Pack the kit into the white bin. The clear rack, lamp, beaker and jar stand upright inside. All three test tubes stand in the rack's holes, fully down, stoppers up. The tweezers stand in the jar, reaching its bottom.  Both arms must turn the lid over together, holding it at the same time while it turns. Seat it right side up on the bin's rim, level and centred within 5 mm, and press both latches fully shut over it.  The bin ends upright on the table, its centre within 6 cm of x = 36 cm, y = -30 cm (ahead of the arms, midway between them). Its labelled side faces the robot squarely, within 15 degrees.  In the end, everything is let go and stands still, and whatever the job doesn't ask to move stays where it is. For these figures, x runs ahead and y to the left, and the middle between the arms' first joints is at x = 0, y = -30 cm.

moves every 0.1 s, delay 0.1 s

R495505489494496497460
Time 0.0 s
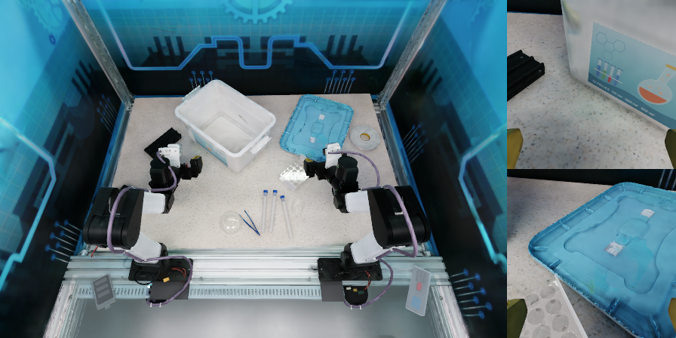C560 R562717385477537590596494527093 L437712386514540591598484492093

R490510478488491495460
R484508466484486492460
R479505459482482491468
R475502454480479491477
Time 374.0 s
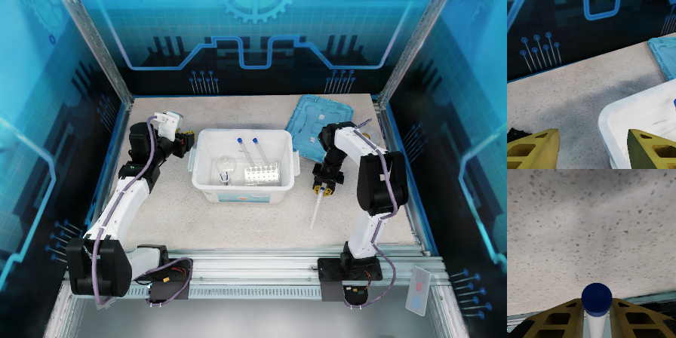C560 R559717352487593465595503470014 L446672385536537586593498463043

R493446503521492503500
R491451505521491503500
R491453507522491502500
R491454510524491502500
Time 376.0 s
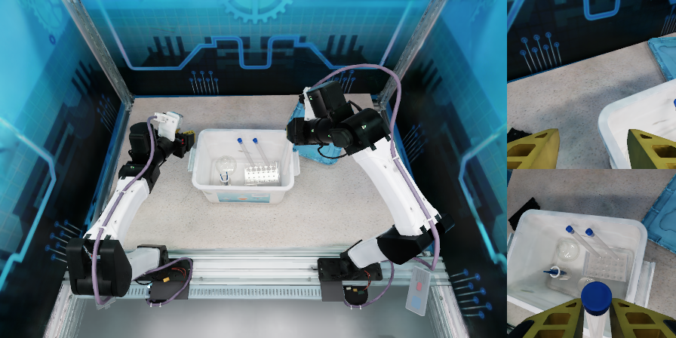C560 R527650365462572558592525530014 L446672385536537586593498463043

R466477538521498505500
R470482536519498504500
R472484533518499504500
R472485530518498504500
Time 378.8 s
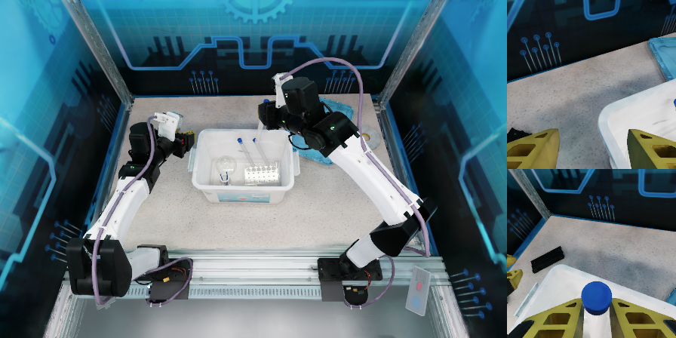C560 R509643379452547574588518545014 L446672385536537586593498463043

hold
R501499498
R501499498
R501499498
R501498498
R501498499
R501498499
R487500503507496500500
R474502508514493499500
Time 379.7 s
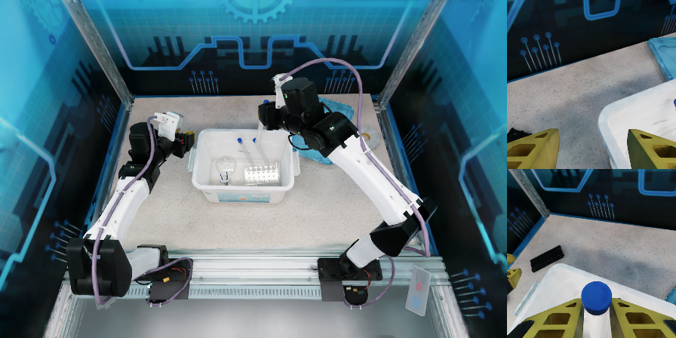C560 R509644379452548574587518545014 L446672385536537586593498463043

R467510509519491498500
R467511511523490499500
R474514511522492499500
R480511509521493501500
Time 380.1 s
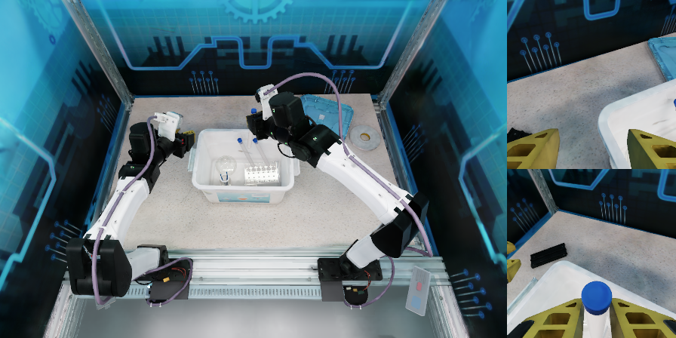C560 R500655379447543573583509555014 L446672385536537586593498463043

R485506506519494503500
R488505504518495503500
R491510503515496503500
R492515502512496502500
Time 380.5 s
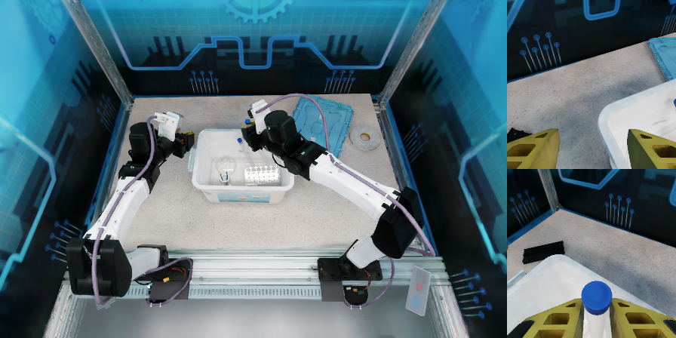C560 R496666380444536574580500561014 L446672385536537586593498463043

R495518501508497501500
R496519501505498501500
R496517501503498500500
R496518501
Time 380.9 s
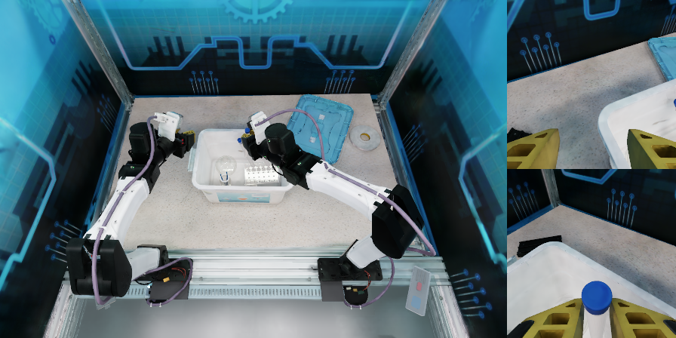C560 R496676380443534575578496562014 L446672385536537586593498463043

R496516501
R495518502501498499500
R495517502
R494517503
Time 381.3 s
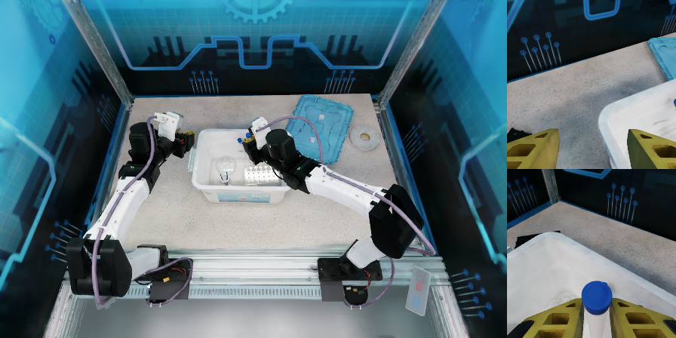C560 R497680379443533575578496562014 L446672385536537586593498463043

R494520503
R494522503
R494522503
R495521502
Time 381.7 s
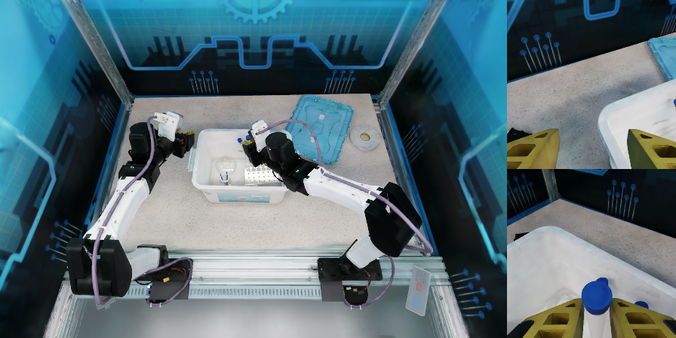C560 R497684379443533575578496562014 L446672385536537586593498463043

R495516502
R495514502500498499500
R495514502
R495515502
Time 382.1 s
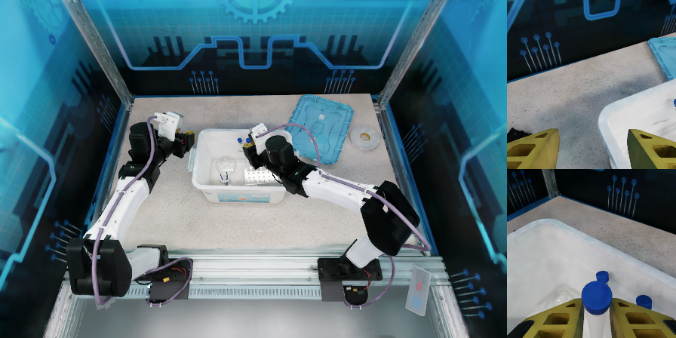C560 R497687379442533575578496562014 L446672385536537586593498463043

R496518501498499498500
R496518501498499497500
R497518500497498497500
R497518500498498497500
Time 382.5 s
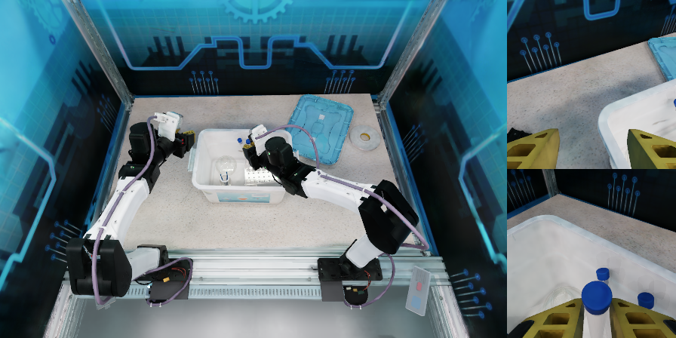C560 R497688379443534575578496562014 L446672385536537586593498463043

R497517501498499497500
R497516501498499497500
R497513501498499498500
R497512501
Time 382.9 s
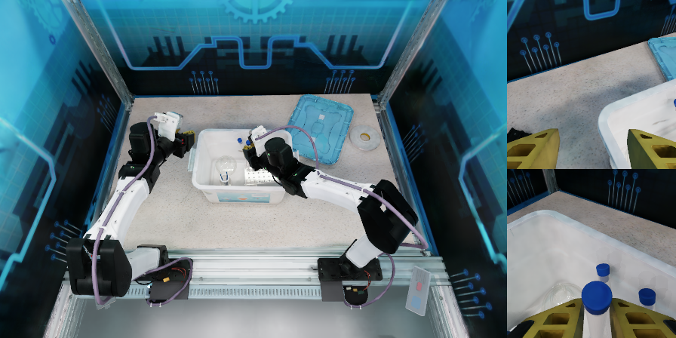C560 R497690379443535574578496562014 L446672385536537586593498463043

R497512501
R497510501
R498506501
hold
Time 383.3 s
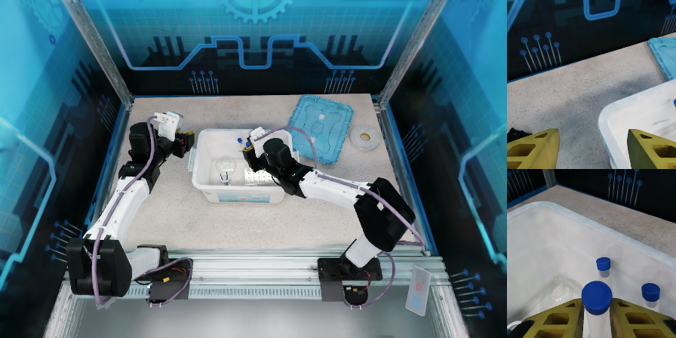C560 R497693379443537574578495562014 L446672385536537586593498463043

hold
hold
hold
hold
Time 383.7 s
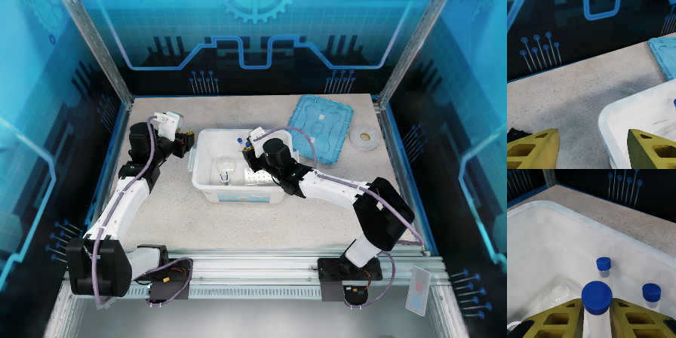C560 R496693379443537574578495562014 L446672385536537586593498463043

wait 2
R499502499
R499503499
R499505499
R499506499
R499506498
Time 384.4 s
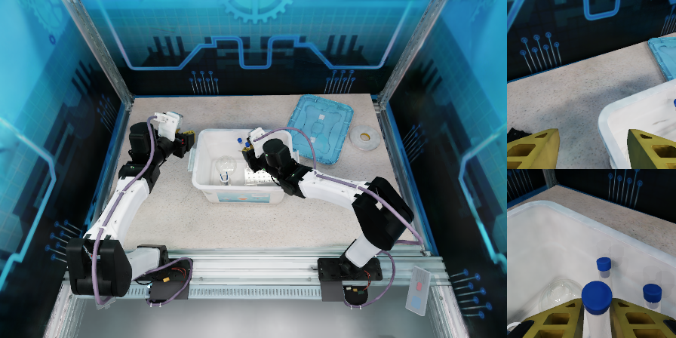C560 R496693379443537574578495562014 L446672385536537586593498463043

R499505498
R499505499
R499506499
R499508499
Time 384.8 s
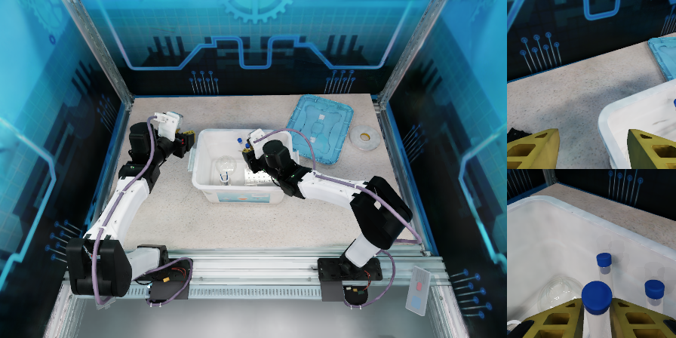C560 R496695379443537574578495562014 L446672385536537586593498463043

R499509498
R499509499
R499512498
R500513498
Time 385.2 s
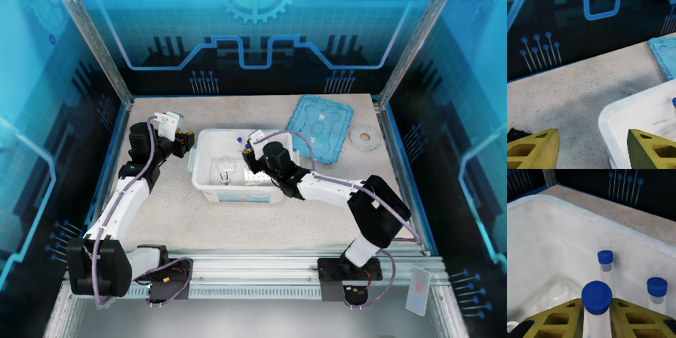C560 R496696380443535574578495562014 L446672385536537586593498463043

R500516497
R501519497498499497500
R501520496497499497500
R502519496496499496500
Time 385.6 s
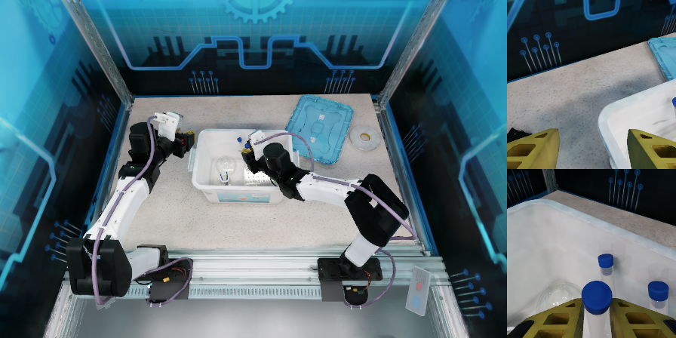C560 R496696380442532575578495562014 L446672385536537586593498463043

R502519495495499496500
R502520495495499495500
R502519495495499495500
R502520495495499495500
R502519495495499495500
R502519495495499496500
R502518495495499496500
R502518495495499496500
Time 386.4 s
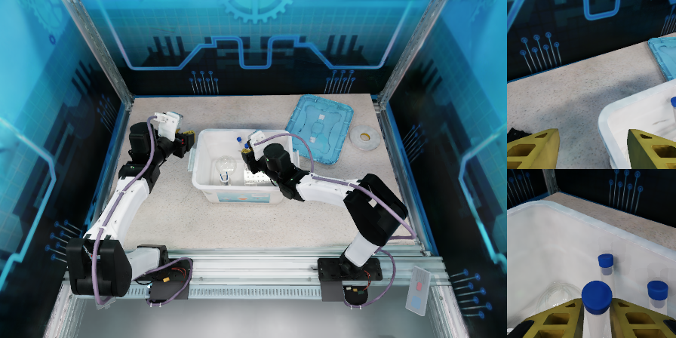C560 R495696380442531575578495562014 L446672385536537586593498463043

R502518496495499496500
R502517496495499496500
R502517496495500496500
R502516496495500496500
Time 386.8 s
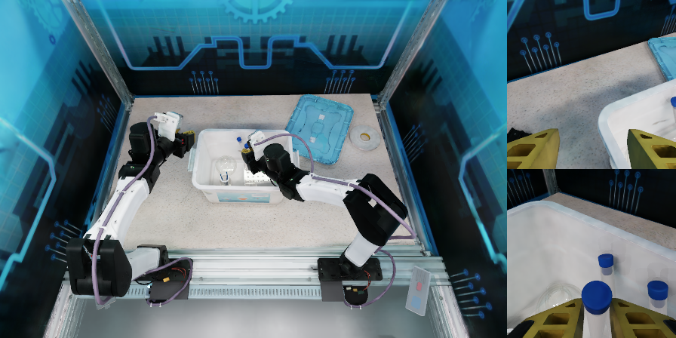C560 R495696380442531575578495563014 L446672385536537586593498463043

R502516496495500496500
R502516496495500496500
R503516496495500496500
R502516496495500496500
R502516496495500496500
R502516496495500496500
R502516496495500496500
R503514496495500496500
R503512496495500496500
R503510496495500496500
R503507496495500496500
R503504496495500496500
R503502496495500496500
R503499496495500496500
R503497495495500496500
R503494495495500496500
R504492495496500497500
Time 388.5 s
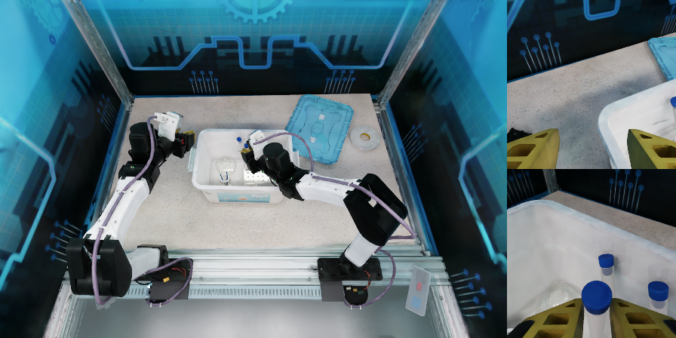C560 R495696380442532575578495563014 L446672385536537586593498463043

R504489495497500497500
R503487495497500498500
R503484496
R503481497
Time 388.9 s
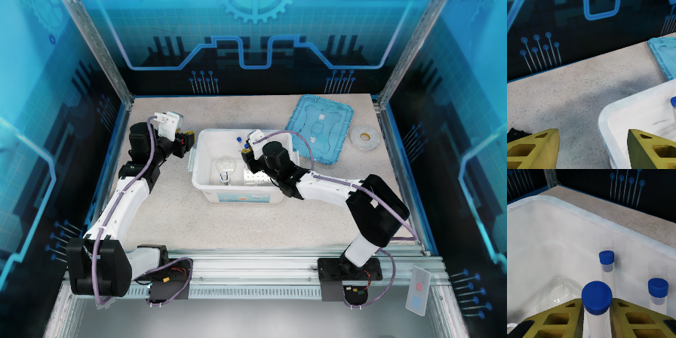C560 R495696380442535574577494563014 L446672385536537586593498463043

R502478498
R499462503504501505500
R497453507508502508500
R498451509509502508500
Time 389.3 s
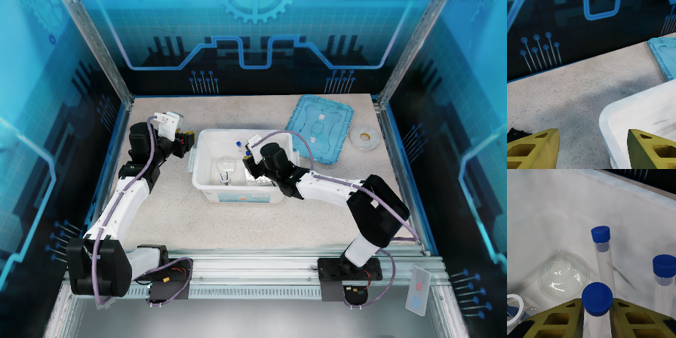C560 R497702377444547569575494565014 L446672385536537586593498463043

R498451510510503509500
R498451510510503509500
R498451510510503509500
R498451510510503509500
R498451509510502509500
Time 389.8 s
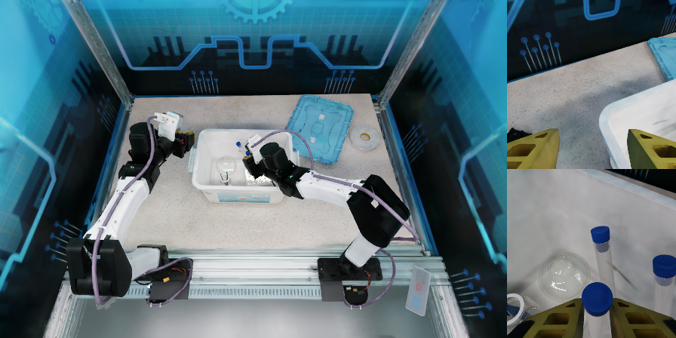C560 R497702377444547568575494566014 L446672385536537586593498463043

R497455509509502509500
R498467508507502507500
R499483507505502504500
R500495505503502502500
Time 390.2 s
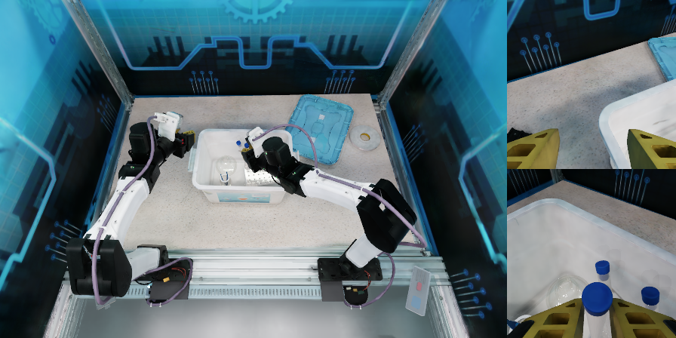C560 R496691378442539571576495565014 L446672385536537586593498463043

R500498504
R500500503
R500502502
R500504500
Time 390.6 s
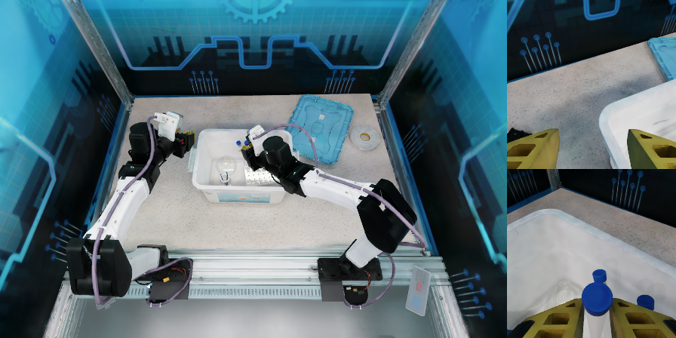C560 R496689379442536573577495564014 L446672385536537586593498463043

R500505500
R500506499
R500507499
R500507499
R501507500
R504501497495500495500
R507494493492500492500
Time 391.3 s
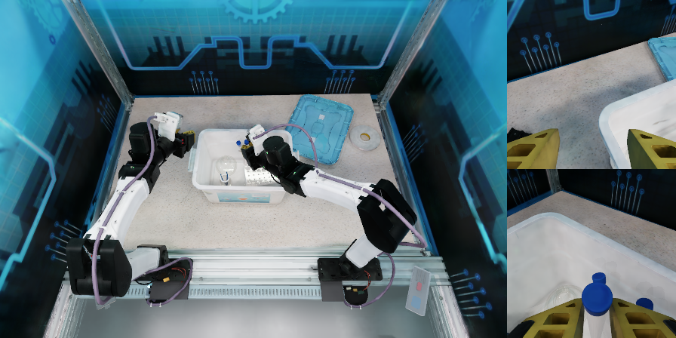C560 R496689379442536573577495564014 L446672385536537586593498463043

R508477493492501492500
R510456495496501496500
R517439496499503499500
R524430496501504501500
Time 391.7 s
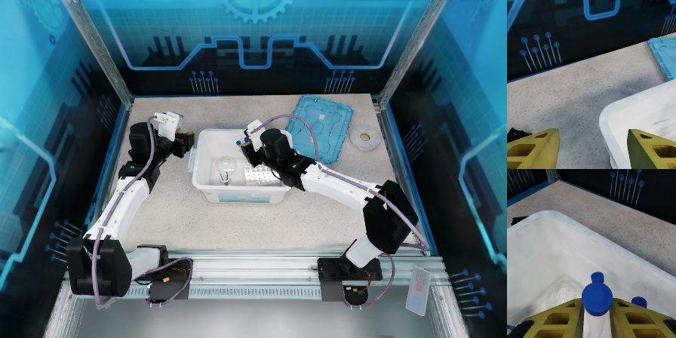C560 R496683379444542571577494564014 L446672385536537586593498463043

R536432496502506501500
R546438497502508501500
R556449495501509501500
R560455495500508501500
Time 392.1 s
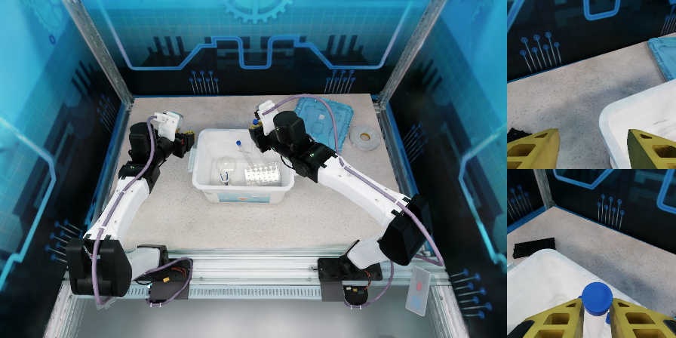C560 R505662379447536577581494559014 L446672385536537586593498463043

R558467494500508500500
R552475493500506500500
R544482491500504500500
R542490492500504500500
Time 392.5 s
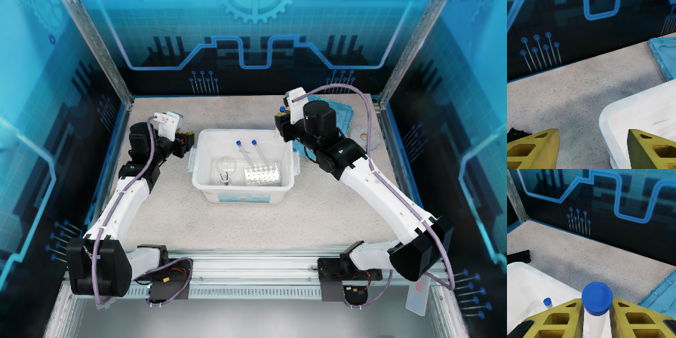C560 R523652381458533584588494547014 L446672385536537586593498463043

R543495492500504500500
R533501491499502500500
R524508490498501499500
R516511491498500499500
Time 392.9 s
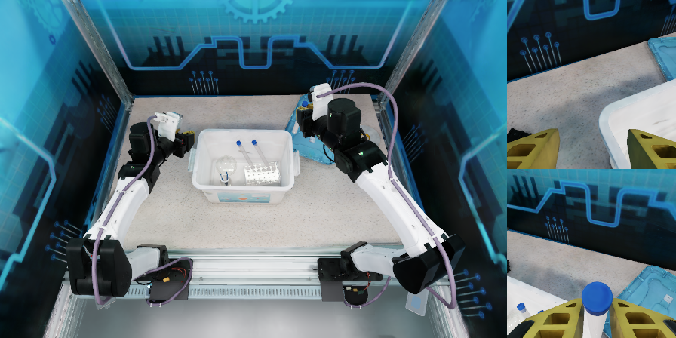C560 R537648381466530589593495538014 L446672385536537586593498463043

R515513491497500499500
R515510492
R513507492499499500500
R512508491499499500500
